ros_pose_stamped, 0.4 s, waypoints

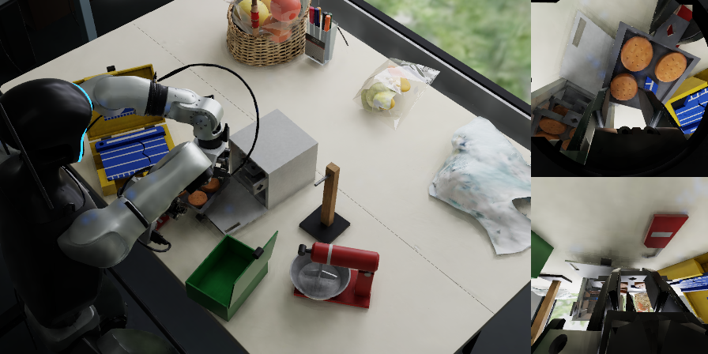R 236 6 47, 52 15 -84, -28 96 0, 30. L 323 6 70, -9 -5 -100, -57 82 1, 40. Camera -203 -794 1200, 42 49 -76, 77 -64 0
right_pose: {position: {x: 0.2359, y: 0.0063, z: 0.0469}, orientation: {x: -0.135, y: 0.949, z: 0.039, w: 0.281}}
right_gripper: {position: 0.0299}
left_pose: {position: {x: 0.3231, y: 0.0060, z: 0.0696}, orientation: {x: 0.297, y: -0.954, z: 0.010, w: 0.049}}
left_gripper: {position: 0.0398}

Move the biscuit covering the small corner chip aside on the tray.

right_pose: {position: {x: 0.2356, y: 0.0071, z: 0.0469}, orientation: {x: -0.138, y: 0.949, z: 0.040, w: 0.281}}
right_gripper: {position: 0.0188}
left_pose: {position: {x: 0.3251, y: 0.0033, z: 0.0705}, orientation: {x: 0.302, y: -0.952, z: 0.015, w: 0.049}}
left_gripper: {position: 0.0504}
